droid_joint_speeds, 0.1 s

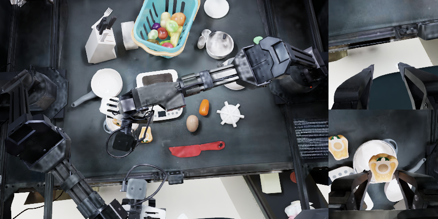R joints 12 46 -49 -7 70 -62, -116 157 116, 3 38 -93, 23 90 37, 42. L joints -51 49 -47 14 101 -134, -375 109 83, 34 -5 -94, -12 -99 1, 38. Camera -266 26 828, 22 -1 -98, -7 -100 -1

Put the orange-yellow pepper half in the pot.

[-0.01, 0.22, -0.22, 0.00, 0.00, -0.03, 0.67, 0.00, 0.00, 0.00, 0.00, 0.00, 0.00, 0.39]
